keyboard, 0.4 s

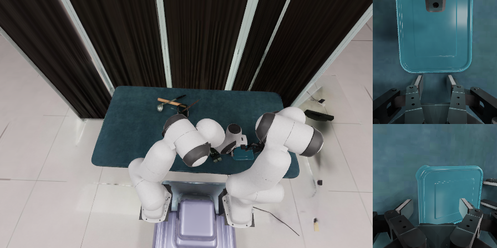R 435 1203 488, -46 89 -1, -89 -46 -1, 72. L 294 1210 489, 12 99 0, 1 0 -100, 38. Camera 1229, -1 86 50, 100 1 0

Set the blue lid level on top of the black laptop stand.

R> r1 w1 x13 L> d1 w1
